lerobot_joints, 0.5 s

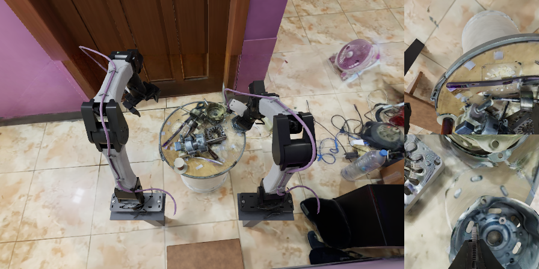R joints 6 97 58 -37 -18 -52, 332 -164 74, 20 34 -92, 86 -51 0, 3. L joints -2 112 103 -85 7 -48, 352 217 170, -8 -12 -99, 73 -69 3, 89. Camera -181 -27 968, 45 2 -89, 0 -100 -2
{"right_j1.pos": 5.6, "right_j2.pos": 97.3, "right_j3.pos": 58.4, "right_j4.pos": -37.0, "right_j5.pos": -18.4, "right_j6.pos": -51.8, "right_grip.pos": 3, "left_j1.pos": -1.9, "left_j2.pos": 112.4, "left_j3.pos": 102.7, "left_j4.pos": -84.8, "left_j5.pos": 7.1, "left_j6.pos": -48.3, "left_grip.pos": 100}

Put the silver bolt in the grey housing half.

{"right_j1.pos": 4.3, "right_j2.pos": 100.3, "right_j3.pos": 58.2, "right_j4.pos": -33.8, "right_j5.pos": -18.8, "right_j6.pos": -51.1, "right_grip.pos": 0, "left_j1.pos": -1.9, "left_j2.pos": 112.4, "left_j3.pos": 102.7, "left_j4.pos": -84.8, "left_j5.pos": 7.1, "left_j6.pos": -48.3, "left_grip.pos": 100}
